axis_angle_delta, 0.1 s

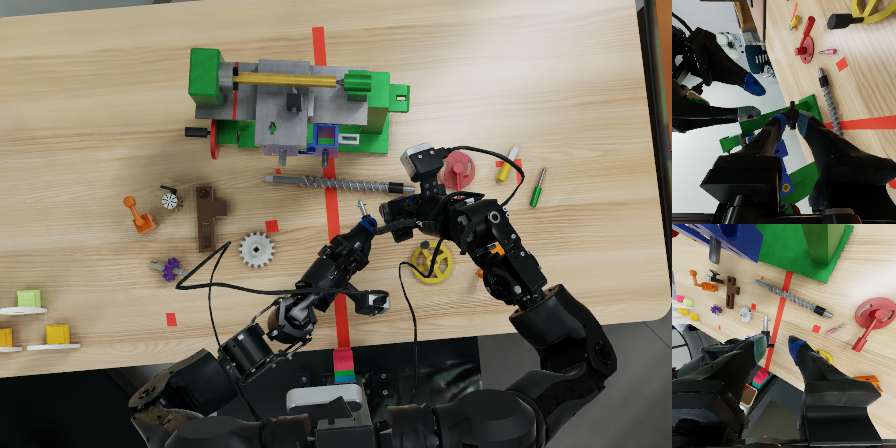R 300 -94 164, 24 49 -84, 25 -87 -43, 26. L 280 -58 134, 67 -64 -39, -20 34 -92, 13. Camera 175 0 1470, 8 -1 -100, -9 -100 0

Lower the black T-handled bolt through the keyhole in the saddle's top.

right position: -1.0 -2.0 1.0; rotation: 0.01 -0.99 0.11 9.1; gripper: 2.7
left position: 0.9 1.0 2.4; rotation: -0.71 0.29 0.65 10.0; gripper: 0.0
